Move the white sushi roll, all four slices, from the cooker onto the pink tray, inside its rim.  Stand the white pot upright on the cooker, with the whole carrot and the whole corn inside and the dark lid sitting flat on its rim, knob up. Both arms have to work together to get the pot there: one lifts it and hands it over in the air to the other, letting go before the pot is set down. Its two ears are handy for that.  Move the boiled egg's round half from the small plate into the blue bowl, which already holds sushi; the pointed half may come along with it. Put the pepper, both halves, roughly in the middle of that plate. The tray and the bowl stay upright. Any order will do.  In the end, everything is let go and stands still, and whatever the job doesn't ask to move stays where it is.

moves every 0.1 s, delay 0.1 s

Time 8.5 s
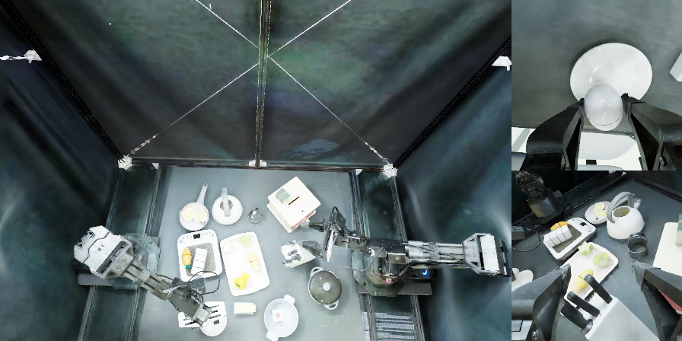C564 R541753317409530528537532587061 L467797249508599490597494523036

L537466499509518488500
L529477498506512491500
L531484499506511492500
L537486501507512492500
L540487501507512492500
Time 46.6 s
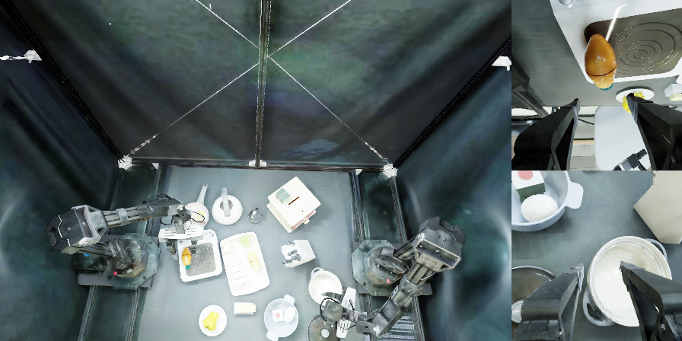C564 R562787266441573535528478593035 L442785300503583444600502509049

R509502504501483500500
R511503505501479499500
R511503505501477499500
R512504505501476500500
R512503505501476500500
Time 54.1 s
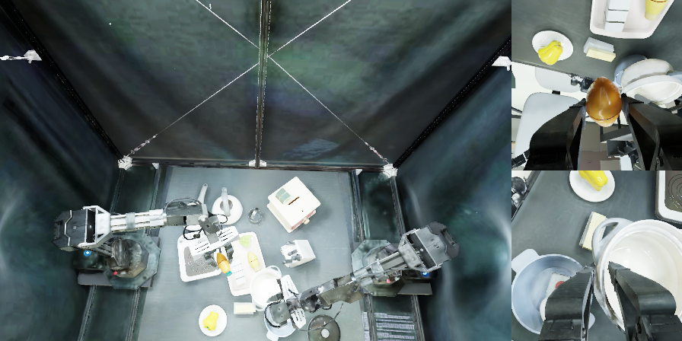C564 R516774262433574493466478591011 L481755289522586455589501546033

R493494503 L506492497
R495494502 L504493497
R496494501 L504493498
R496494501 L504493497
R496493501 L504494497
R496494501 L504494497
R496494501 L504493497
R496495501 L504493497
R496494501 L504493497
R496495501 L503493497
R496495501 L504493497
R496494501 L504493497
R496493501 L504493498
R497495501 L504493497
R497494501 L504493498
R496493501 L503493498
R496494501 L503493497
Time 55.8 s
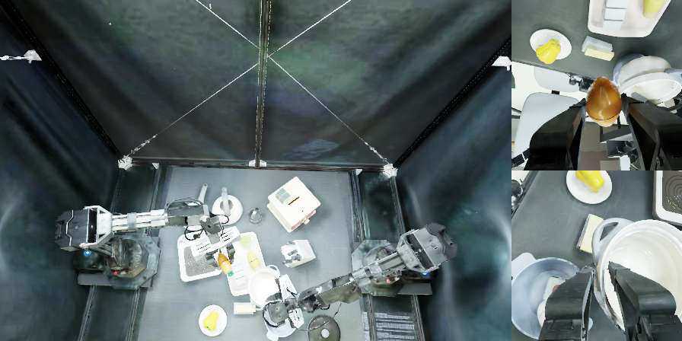C564 R515774262433574494467477591011 L482755289522586455589501546033

R496493501 L503493497
R496494501 L503493497
R496493501 L504493497
R497495501 L504493497
R498495500 L504493498
R499496500 L504493498
R498496500 L503492498
R484496503499505501490 L514494494500498498500
R474496506499508501490 L522495491500497498500
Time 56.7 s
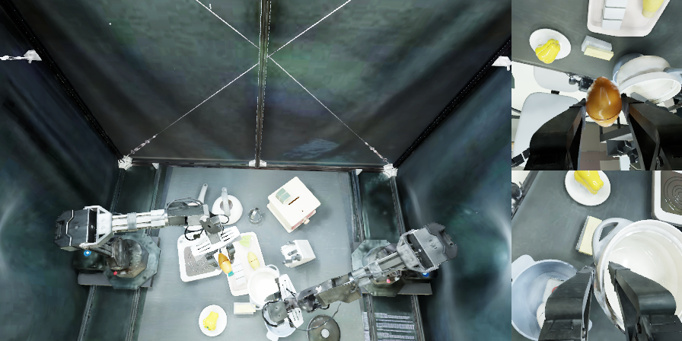C564 R514773263432573494468478592011 L482754289523586455589501546033

R470497508499509501490 L525497489501497498500
R473498508499508501490 L522497490501498498500
R481499506500506500490 L517496493
R484498503500505501490 L512497495500498499500
R487500502500504501490 L511498495
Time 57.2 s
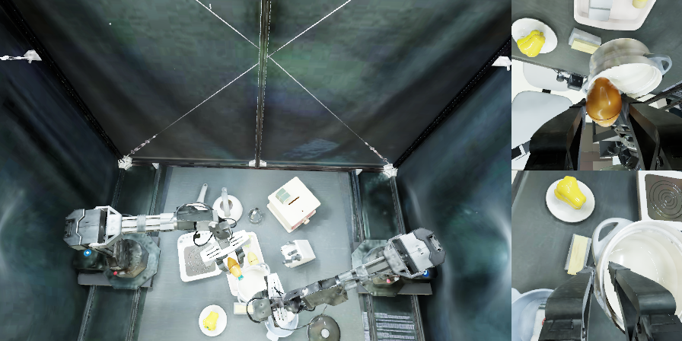C564 R503773265431573501479479595011 L490755286525587457587500550033

R488501501500503501490 L510498496
R489501502500503501490 L509497495
R490500502500503501490 L508497495500499498500
R491500502499503500490 L508497495
R491500502499503500490 L508497496
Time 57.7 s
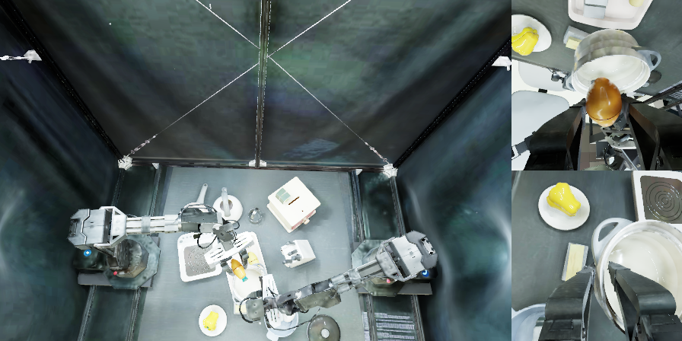C564 R499775265431573504483478596011 L493756285525587457586500551033

R492499501 L507497496
R495498502 L505496497
R497497502 L504495497
R499497501 L503494498
R499497501 L503494498
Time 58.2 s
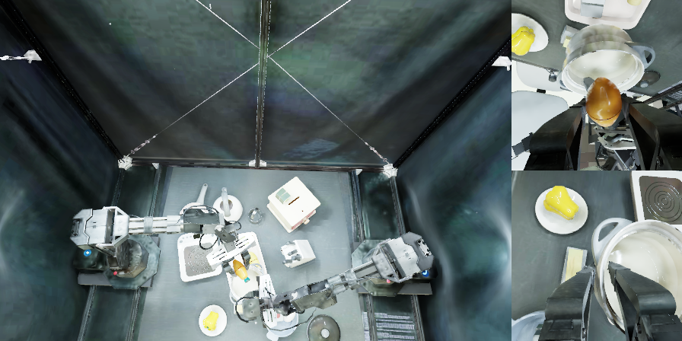C564 R497775265432573505485479597011 L494757284526587457586500552033

R499497501 L503494498
R499497501 L503495498
R499497501 L502494498
R499497501 L502494497
R499497501 L502495497
R499497500 L503493497
R499498500 L502494497
R500498501 L502494498
L502493498
L502494497
L502494497
L502494498
L502493498
L502493497
L502494498
L501494499
L502495499
L502496499
L501496499
L501497499
L501496499
L501497499
L501496499
L501497499
L500497499
L503506493500499500500
L505516487499499501500
L506525482
L506531481
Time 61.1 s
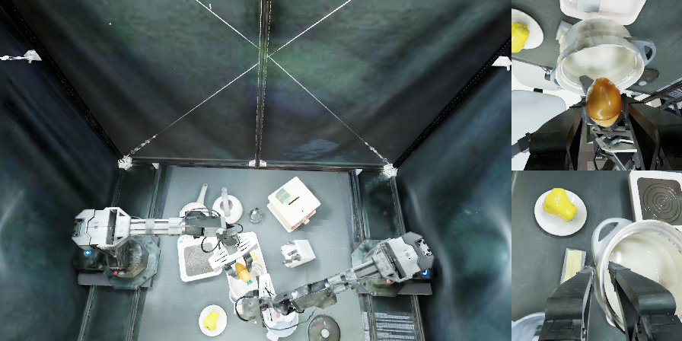C564 R497775266431573505485479597011 L497760281527586457585500552033

L505528485
L503526488
L500524490
R499500502 L499525491
R499501502 L498524490
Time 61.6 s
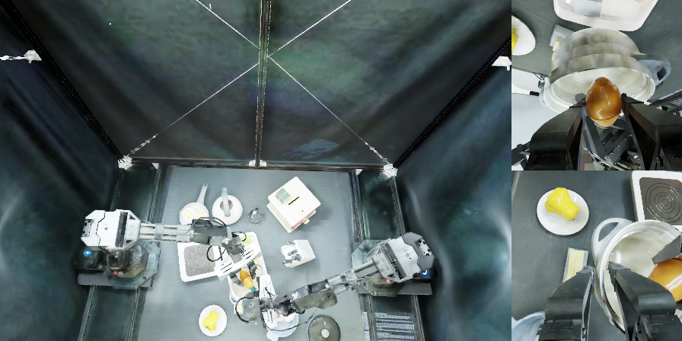C564 R497775265431573505485479597011 L500769278527586457584500554033

R499500502 L497523490
R499500503 L495518489499503502500
R499500502 L494510490499503502500
L495505495499501502514
L495504497500501501512
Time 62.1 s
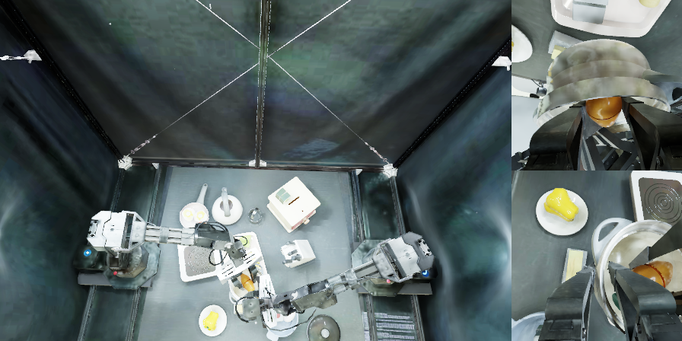C564 R497775265431572505485479597011 L500775276527586457585501553037

L495503498500501501507
L496503498
L496503498
L496504499
L495488505
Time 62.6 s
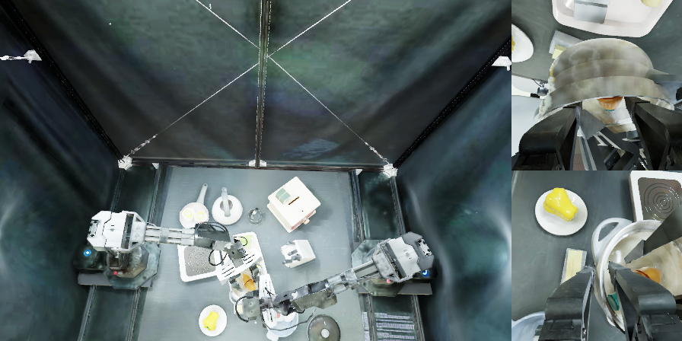C564 R497775265431573505485479597011 L500775276526586456585501553044

L494472511500501499500
L493466515506506497500
L494467518512510496500
L491473514516513496495
L489475510517515496495
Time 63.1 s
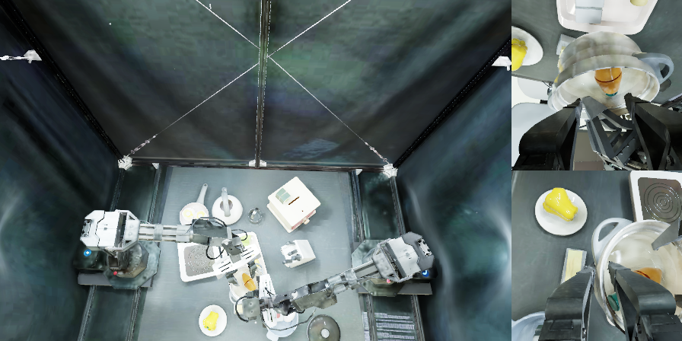C564 R497775265431573505485479597011 L497767280523589462589496545043

L485478502517517496490
L484480498517517496492
L482486496517517496500
L482490495515515497500
L485494497512511498500
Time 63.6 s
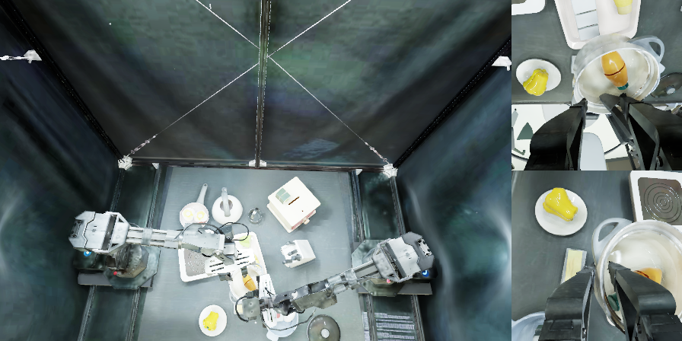C564 R497775265431573505485479597011 L491760280520596481597483519033

L486501499512511499500
L487505500511510500500
L488505499511511499500
L490504500508508499500
L493504501507507499500
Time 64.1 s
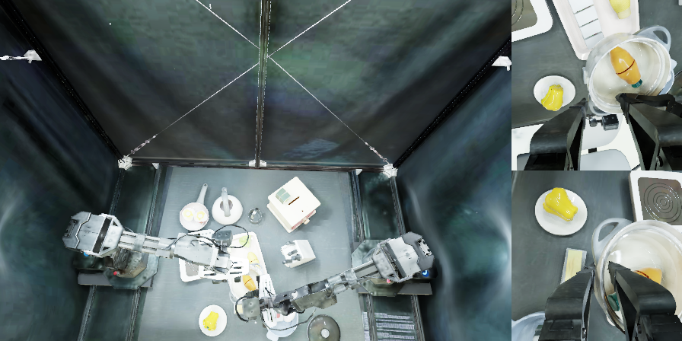C564 R497775265431573505485479597011 L487761279519598492598481504033

L496507502507507499500
L496508502508507499500
L497507502506506499500
L497504501503504500500
L497503502
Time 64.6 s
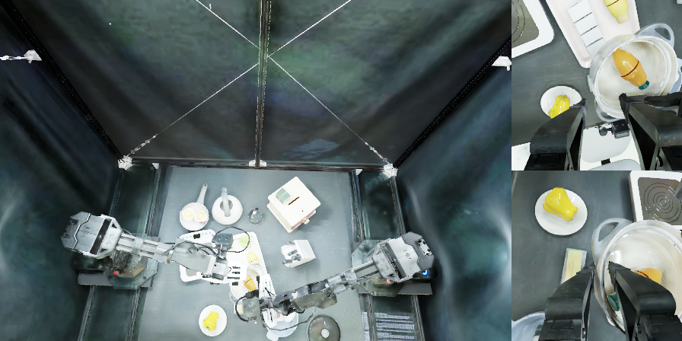C564 R497775265431573505485479597011 L486763279521598498598479495033

L497503502
L497502502
L497502501
L497502502
L497502502
L497502502
L497502502
L497502502
L497503502
L497502502
L497502502
L497502501
L497502502
L497502502
L497502502
L498502502
L497502502
L498502501
L498501501
L498501501
L498501502
L498501502
L498501502
L499501502
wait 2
L501509501501501499500
L502517501
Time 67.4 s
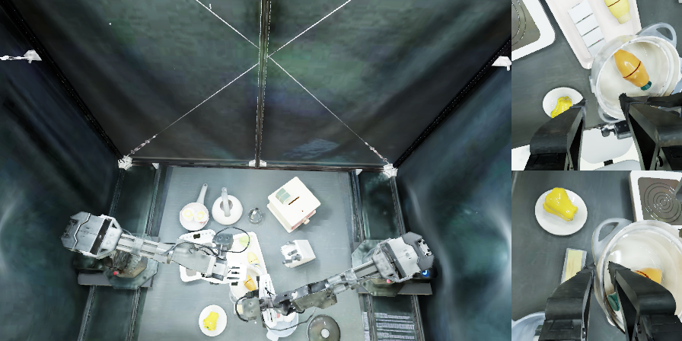C564 R497775265431573505485479597011 L485764280520598498598480493033

L502523501
L501526500
L499527501
L500527501
L500519500
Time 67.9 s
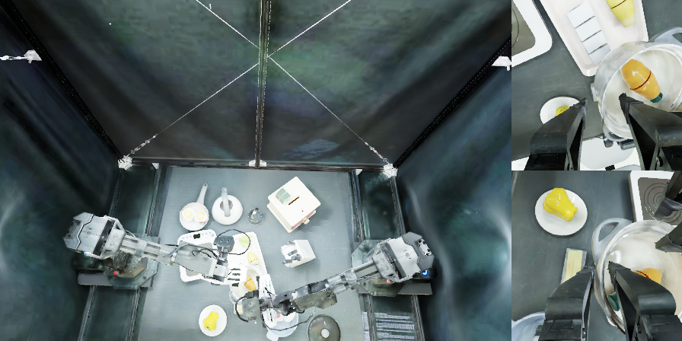C564 R497775265431573505485479597011 L486772280521598499597479493033

L500510501
L499505501
L499504500
L499503501500500500468
L499503500500500500468
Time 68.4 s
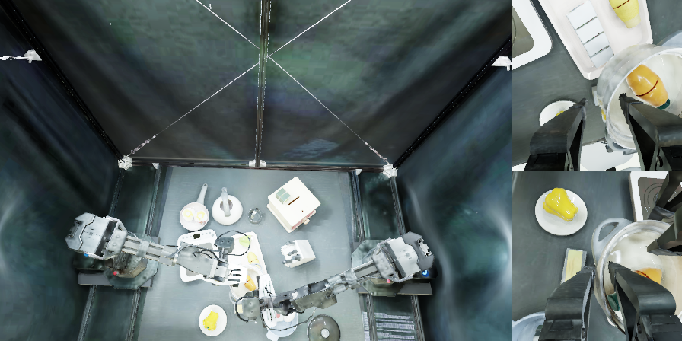C564 R497775265431573505485479597011 L486775280521598499597479492019

L500502500500500500482
L498503501501500501495
L498502501500500501495
L498502501500500501495
L498503501
L498502501
R501500500500500500518 L498503501
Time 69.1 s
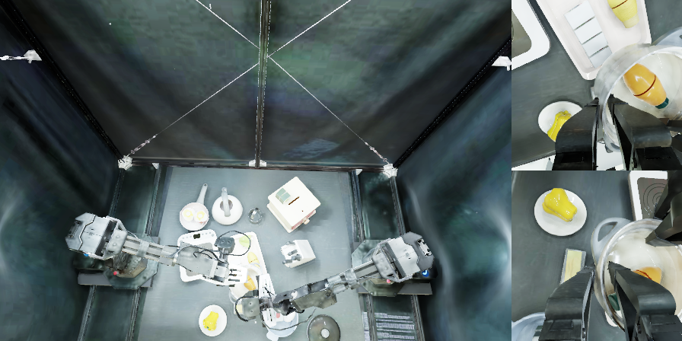C564 R497775266431572505485479597011 L486775280522597499597478492006

R500499500500500500518 L499502500
R500499500500500500514
hold
hold
hold
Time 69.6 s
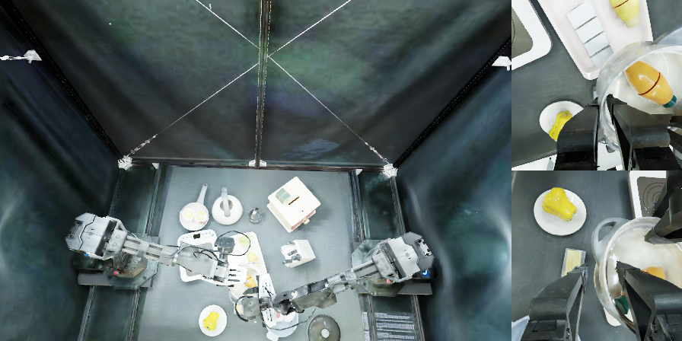C564 R497775266432573505485479597027 L486776280522598499597478492004

hold
R508489501
R516480502501500499500
R529478504500497498500
R538483505499494497500
R543488505499493497500
R545496504498493496500
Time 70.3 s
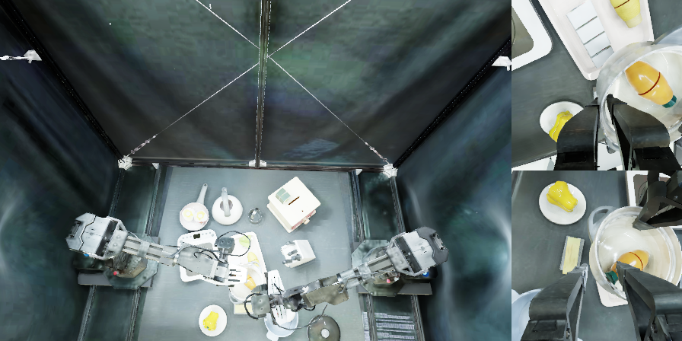C564 R507767267433574502479479596027 L486776280521598499597479492004

R545503503498492496500
R546507502497491496500
R532507502497494497500
R531509497497495497525 L493498504499500502497
R534513493498493496525 L485497508497501505497
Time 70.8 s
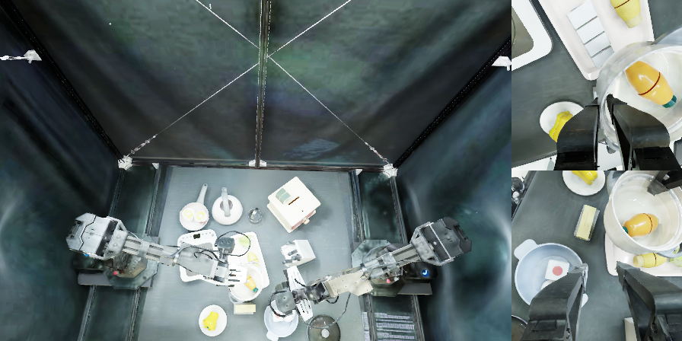C564 R523767267436577491468484593038 L485776280520598498598480492004

R540515488498490495514 L481495512496502506497
R529513489498492496500 L486494511497501504497
R529515485498493496500 L481493513496501506497
R532517482498492496500 L473493515494502508497
R538519477498489496500 L467492520492502510497
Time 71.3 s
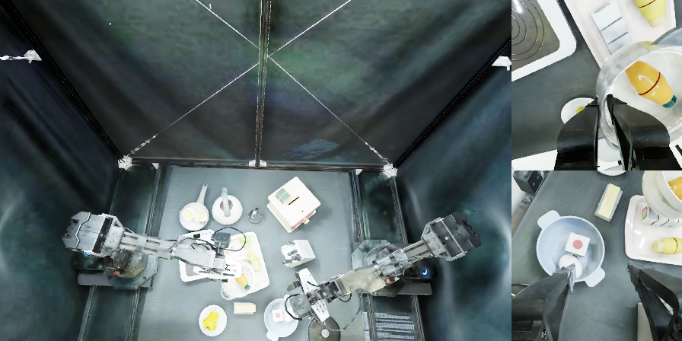C564 R536770262441579482456488589051 L476776284509599492599490489004

R527515483499492497500 L477494515494501507497
R528516484499493496500 L476495514495501506497
R532518482499492496500 L471497515496502505497
R537520478498490496500 L466497519495502506497
R527516484499492497500 L476498515497500504497
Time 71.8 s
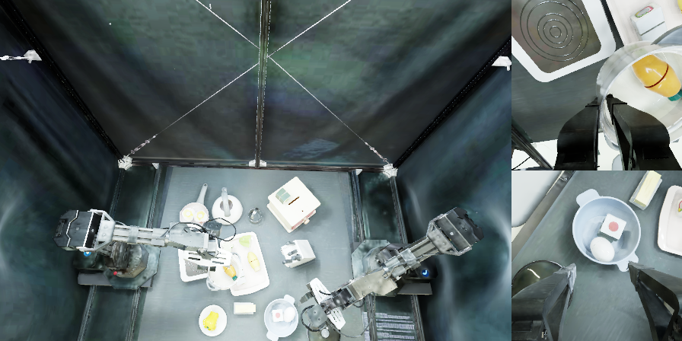C564 R548775253447580472445492583051 L464774291498599484599499485004

R527517485499492496500 L475500515499500501497
R531520484499491496500 L470502516501502498497
R537522479498489495500 L466503520501502496497
R527517485499492496500 L477502516501501497497
R523523488500494497500 L477505516501501497497
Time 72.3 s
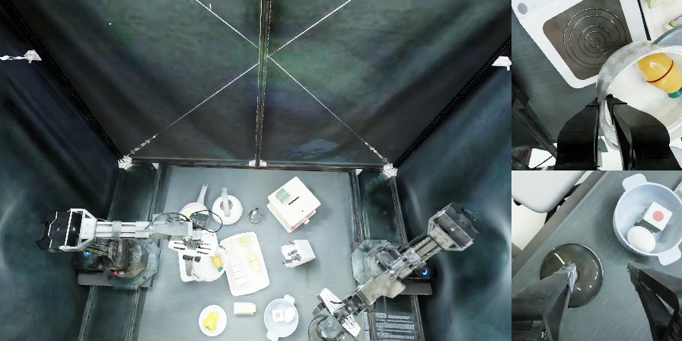C564 R559779246454580463434497575051 L452775298499599484599498484004

R522528490500495497500 L475507515502502497497
R523532490501494497500 L474507516502501497497
R520529493501495497500 L478506515502500497497
R516523496501497497500 L484505510
R512522500501499497500 L490508507500500499497
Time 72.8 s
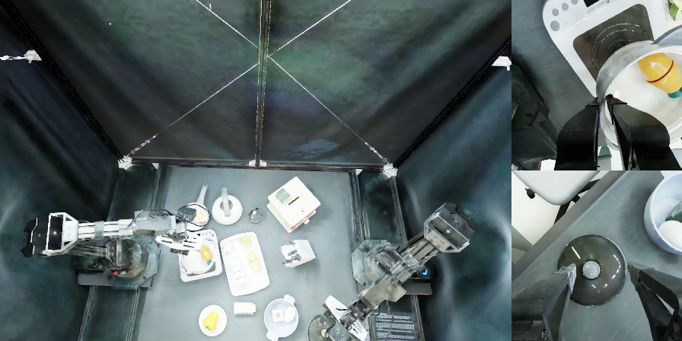C564 R566787241457580458430499571051 L442777303504599486598494481004

R508522502 L494510504500501499497
R507521502 L496511503
R507520503502499498500 L497510502
R507519503502499498500 L497509502500500499497
R508519503502499498500 L498509503
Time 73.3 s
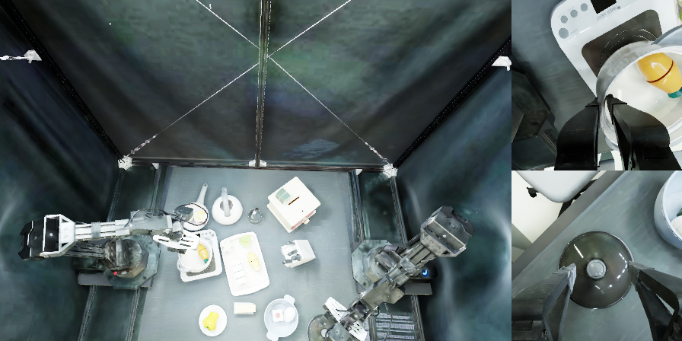C564 R566792240457580458429500571051 L440781305505599487598492480004

R507519504502500498500 L498508503
R507517504502500498500 L498507502500500499497
R507514504503499498500 L498505501
R507511504503499498500 L499503501
R508510504503499498500
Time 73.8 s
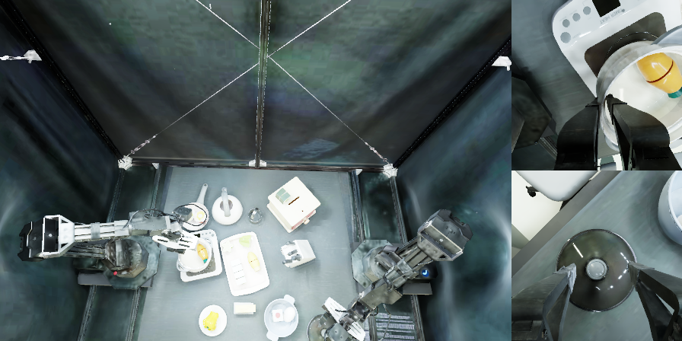C564 R566794241457580458430500571051 L439783305506599487597491479004

R508510503502499498500
R507510504502499498500
R506509504502499498500
R507510504502500497500
R507510504502500497500
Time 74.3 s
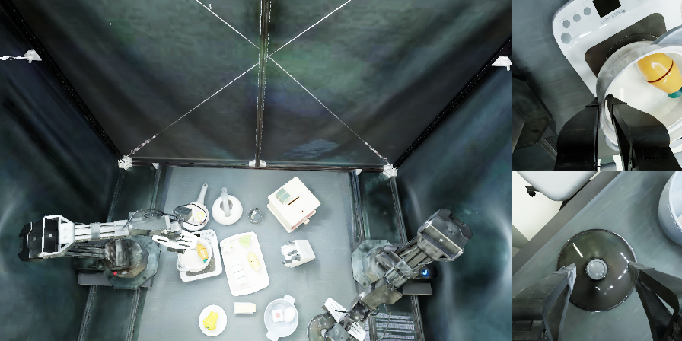C564 R566794240457580458430499571051 L439783305506599487597491479004

R507510504502499498500
R507509504502499498500
R507509504503499498500
R506509504503499498500
R506509504502499498500
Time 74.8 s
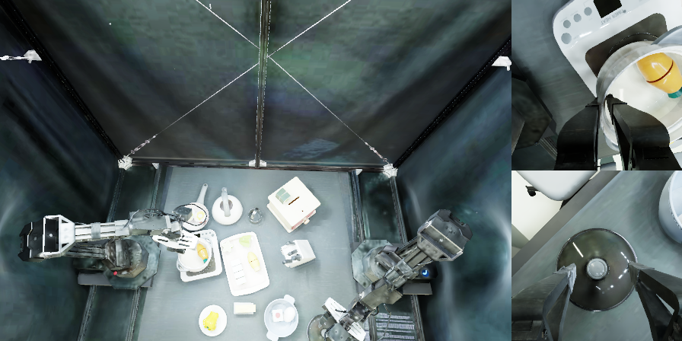C564 R567795241457580458430499571051 L439783305506599487597491479004

R507509503
R506509503502499498500
R507509504502499498500
R506509504502499498500
R506509504
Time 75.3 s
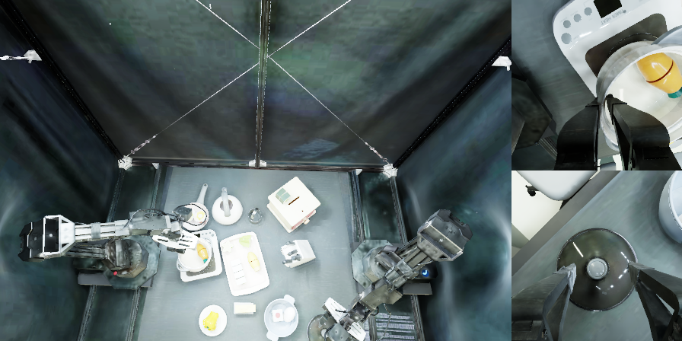C564 R567794240457580458430499571051 L439783305506599487597491479004

R506509503
R506509504502500498500
R506509504502499498500
R507510504502499498500
R506509504502500498500
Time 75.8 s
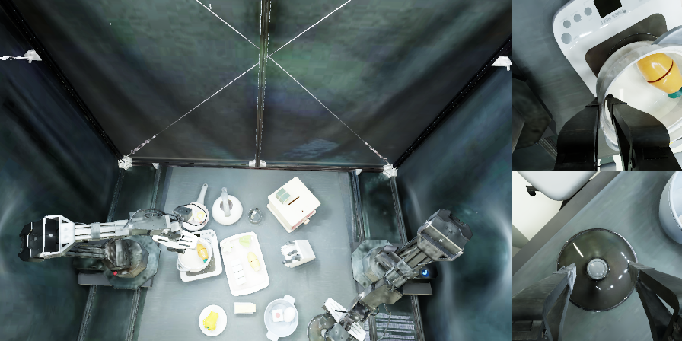C564 R567794240457580458429499571051 L439783305506599487597491479004

R507509504502500498500
R506509504502499498500
R507509504503499498500
R507509504503499498500
R507510504502500497500
